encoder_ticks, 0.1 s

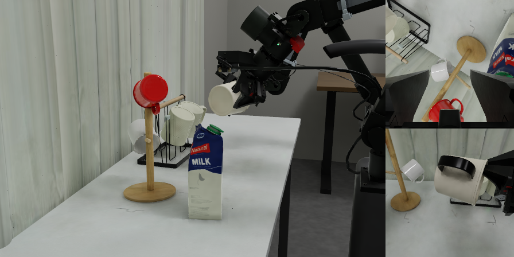R joints 8 122 54 70 -61 153, 430 -43 234, 35 94 1, 83 -31 46, 4. L joints 0 68 52 -34 14 -29, 326 216 263, 60 -29 -75, -23 83 -51, 54. Camera 75 1302 465, 31 -92 -24, -95 -32 0
2138,3440,2659,2839,1352,3787,4,2046,2827,2637,1666,2212,1722,54

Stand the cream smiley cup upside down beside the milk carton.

2138,3440,2659,2839,1352,3787,0,2019,2896,2717,1620,2389,1514,48
